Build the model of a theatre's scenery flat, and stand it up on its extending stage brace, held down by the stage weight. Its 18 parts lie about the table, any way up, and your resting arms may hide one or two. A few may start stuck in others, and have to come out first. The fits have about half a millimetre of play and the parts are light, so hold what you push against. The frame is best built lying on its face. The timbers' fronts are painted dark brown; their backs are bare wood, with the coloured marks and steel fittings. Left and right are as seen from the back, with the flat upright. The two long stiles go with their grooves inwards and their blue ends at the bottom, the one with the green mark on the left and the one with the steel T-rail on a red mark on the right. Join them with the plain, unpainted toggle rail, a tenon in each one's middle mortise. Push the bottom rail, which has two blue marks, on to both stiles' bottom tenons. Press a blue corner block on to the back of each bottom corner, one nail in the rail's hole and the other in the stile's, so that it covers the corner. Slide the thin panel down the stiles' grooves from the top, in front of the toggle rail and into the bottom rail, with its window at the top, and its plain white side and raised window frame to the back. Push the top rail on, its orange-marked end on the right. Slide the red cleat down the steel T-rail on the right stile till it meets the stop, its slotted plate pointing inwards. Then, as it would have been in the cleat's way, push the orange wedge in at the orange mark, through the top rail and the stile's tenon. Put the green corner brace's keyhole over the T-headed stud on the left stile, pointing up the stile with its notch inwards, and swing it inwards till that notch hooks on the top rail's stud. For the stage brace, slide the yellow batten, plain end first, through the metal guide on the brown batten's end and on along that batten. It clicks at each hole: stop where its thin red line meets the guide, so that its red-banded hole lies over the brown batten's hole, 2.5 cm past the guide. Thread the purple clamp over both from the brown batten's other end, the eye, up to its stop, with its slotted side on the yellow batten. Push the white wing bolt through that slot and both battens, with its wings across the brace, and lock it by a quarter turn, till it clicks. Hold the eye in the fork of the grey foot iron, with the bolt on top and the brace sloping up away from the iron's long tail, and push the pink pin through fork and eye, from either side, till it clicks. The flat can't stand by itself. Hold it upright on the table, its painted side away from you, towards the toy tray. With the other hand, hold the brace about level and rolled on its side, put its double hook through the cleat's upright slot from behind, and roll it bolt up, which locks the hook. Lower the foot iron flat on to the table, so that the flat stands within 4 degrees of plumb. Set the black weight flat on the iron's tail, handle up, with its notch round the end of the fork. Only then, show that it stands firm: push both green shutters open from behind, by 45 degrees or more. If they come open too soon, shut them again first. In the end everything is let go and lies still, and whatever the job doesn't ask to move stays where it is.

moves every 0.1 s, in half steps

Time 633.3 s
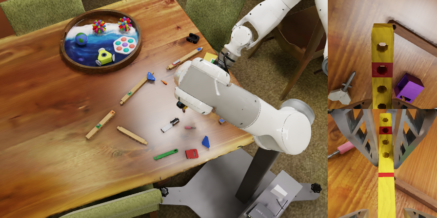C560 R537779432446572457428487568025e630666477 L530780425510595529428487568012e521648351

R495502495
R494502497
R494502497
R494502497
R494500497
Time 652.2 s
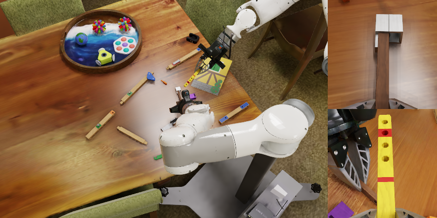C560 R534769453434561455427462556012e640667480 L518801437482569570597500525009e509695330

R510524515508494519490
R508524517508494519490
R508524513506494517490
R507524513508494515490
R507526513508496513490
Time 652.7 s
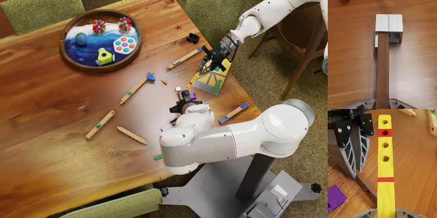C560 R536774456428553455431447548012e641674482 L518801437482569570597500525009e509695330

R507524513507496513490
R507526513507496513490
R505524513507498513490
R501518508503498510490 L500488500500502500492
R501512506501498506490 L500476498498504498492
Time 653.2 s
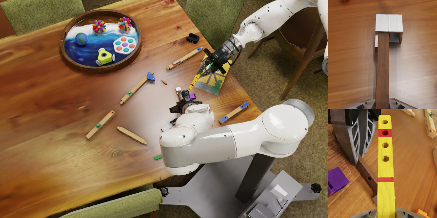C560 R537780459424547455435438544012e642681483 L519800436483570570597499524009e509694329

R499508506503500506490 L500468500
R500508504503500506490 L498468500500502496492
R502510504 L500472500
R501510506503498504490 L498472496499508492492
R499512506503498506490 L503474488498516486492
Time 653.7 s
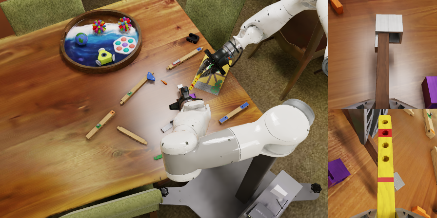C560 R537782460423545455437434541012e642684483 L520793435492571570598494518009e510690323

R502514504503498506490 L492474485498516486492
R502510502503498506490 L489482489499510492492
R501498508505498509490 L489480491499512492492
R504490515507498513490 L496480483496518485492
R506488517507498513490 L488478486496516485492
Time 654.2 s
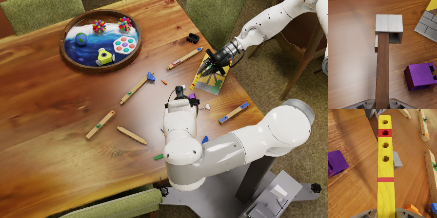C560 R538783462420541456442427537012e643687484 L520788431511573567598482504009e512686317

R506490515507498513490 L490480485496516485492
R504488515508498515490 L490478483496518485492
R506490515508498513490 L488480484497516488492
R506490515507498513490 L490480485497516488492
R504488515506498515490 L494482483496518485492
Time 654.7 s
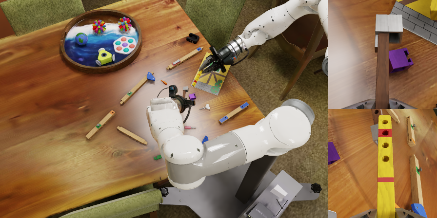C560 R540780465417534456451418530012e647690484 L520783426532572561594467489009e512684318

R506490515507498513490 L490482485496516485492
R503492510505500507490 L489490493497508494492
R500496504 L491490493499508494492
L499484490497514490492
L493486491497514490492
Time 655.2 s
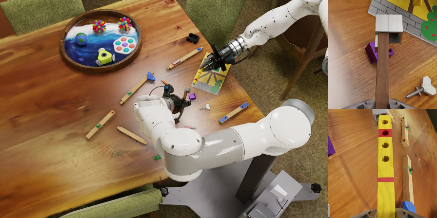C560 R541779467416532457454415527012e648691484 L520780423545570555589459480009e511683322

L495488491497512490492
L495496493499506494492
L498494498499508494492
L504490498497512492492
L500490502497512492492
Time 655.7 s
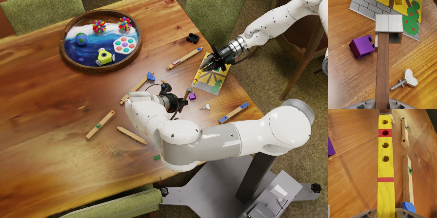C560 R541779466416532457454415527012e648691484 L520777421557567548582450472009e509682329

L500492500497510492492
L500496504498504496492
L499498508
L503498510
L503498510500502500492
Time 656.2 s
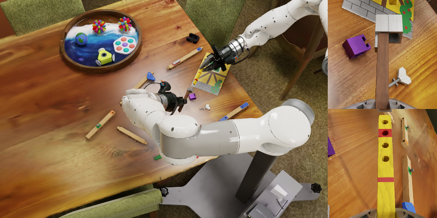C560 R540779466416531457454415527012e648691484 L520777421560566545580448470009e509682333

L503498510
L503498510
L501498508
L501498508
L501498508
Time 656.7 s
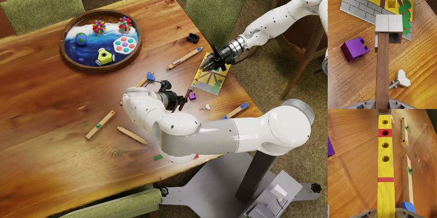C560 R540779466416531457454415527012e648691484 L521777422561566544580448470009e509682334

L501498508
L501498508
L501498508
L501498508
L501500508
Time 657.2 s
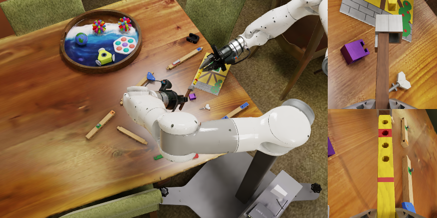C560 R540779466416531457454415527012e648691484 L521777423561566544580447470009e508683335

L503500508
L501498508
L501498510
L503498510
L501498508
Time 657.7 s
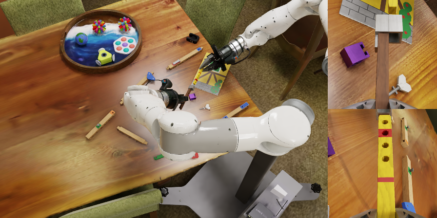C560 R540779466416531457454415527012e648691484 L522777424560566544580448470009e508683336

L501498506
L501498506
L502498504
L500498504
L500498504
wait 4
L502500502
L502500504
L501502506502500498492
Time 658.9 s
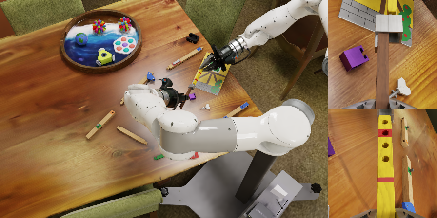C560 R540779466416531457454415527012e648691484 L522777426561566545579447469009e508683336

L501502506
L503502506
L503498508
L501500506
L501502506
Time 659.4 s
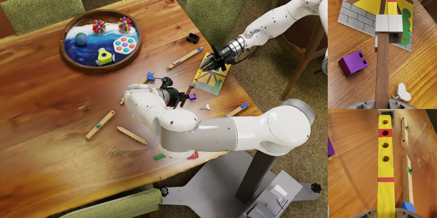C560 R540779466416531457454415527012e648691484 L523777427561565545579447469009e508683337

L501502506
L501500506
L501500506
L501500506
L501500506
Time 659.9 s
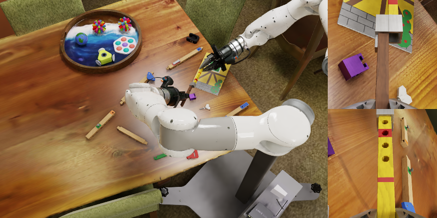C560 R540779466415531457455415527012e648691484 L523777428561565545579447469009e508684338

L503500506
L503500506
L503498506
L502498504
hold
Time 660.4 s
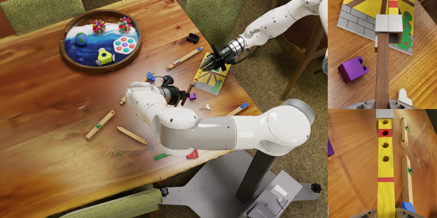C560 R540779466415531457455415527012e648691484 L524777429561565545579447469009e508684339

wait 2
L503500508
L506500515
L508500519
L508500519
L510500519
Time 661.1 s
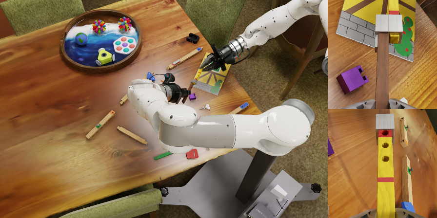C560 R540779466415531457455415527012e648691484 L525778433561565545579447469009e508684341

L510500519
L508500517
L508500517
L505498513
L503498508
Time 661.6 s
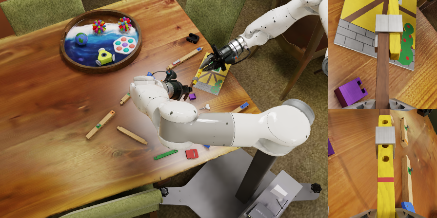C560 R540779466415531457455415527012e648691484 L527778437561565545579447469009e508684344

L503498506
L503498508
L503498508
L503498508
L505498511
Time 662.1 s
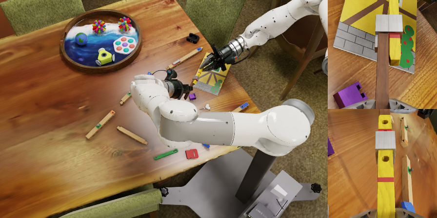C560 R540779466415531457455415527012e648691484 L527778438561565545579447469009e508685346

L505498509
L503498508
L503498508
L505498509
L505498509
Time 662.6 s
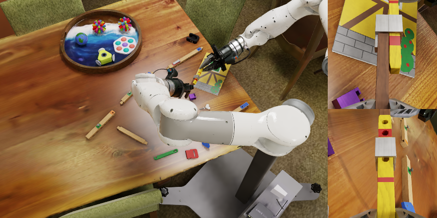C560 R540779466415531457455415527012e648691484 L528778440561565545579447469009e508685347

L503498508
L503498508
L503498508
L503498508
L505498511
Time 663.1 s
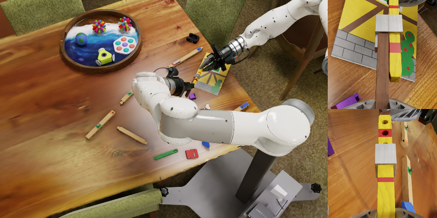C560 R540779466415531457455415527012e648691484 L529778441561565545579447469009e508685348

L505498509
L503498508
L503498508
L503498508
L503498508
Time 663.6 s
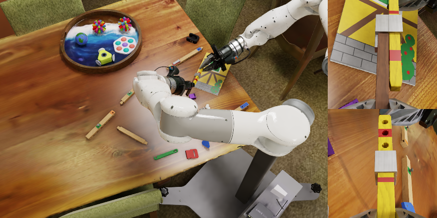C560 R540779466415531457455415527012e648691484 L529778443561565545579447469009e509685349

L503498506
L502498504
hold
hold
L500498502502500498514
L500498502502500498513
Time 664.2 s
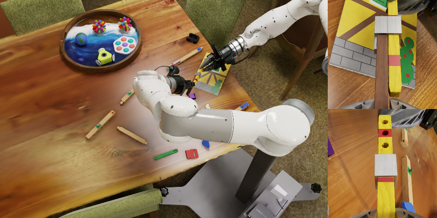C560 R540779466416531457455415527012e648691484 L530778444561564546579447469015e509686350

L500500500500500500510
hold
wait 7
R499502506 L495490495
R499502510 L489480491
R497502512 L485474488
